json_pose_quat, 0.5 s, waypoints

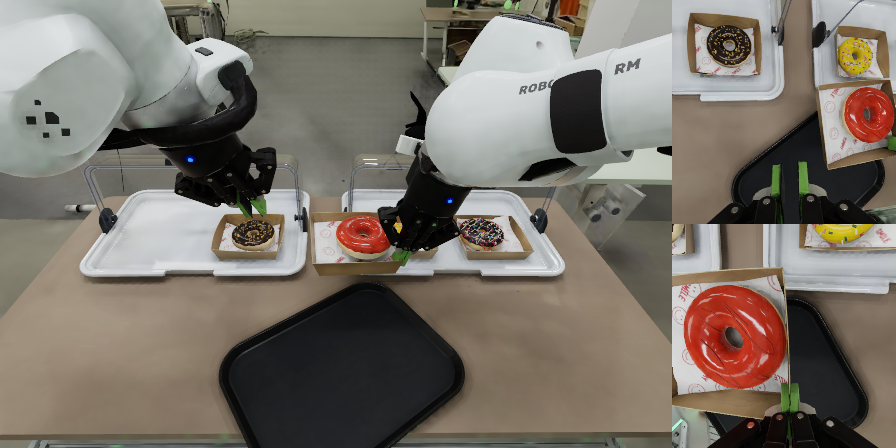R 387 -112 161, 6 26 -97, 6 -97 -25, 2. L 380 105 265, 36 -26 -90, 2 -96 28, 16. Camera -44 -3 566, 78 -1 -62, -1 -100 1
{"right": {"position": [0.387, -0.112, 0.161], "rotation": [0.128, -0.991, -0.028, -0.033], "gripper": 0.002}, "left": {"position": [0.380, 0.105, 0.265], "rotation": [0.138, 0.973, 0.034, 0.180], "gripper": 0.016}}

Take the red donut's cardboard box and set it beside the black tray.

{"right": {"position": [0.340, -0.302, 0.137], "rotation": [0.122, -0.983, -0.133, -0.020], "gripper": 0.000}, "left": {"position": [0.378, 0.106, 0.266], "rotation": [0.138, 0.974, 0.034, 0.177]}}
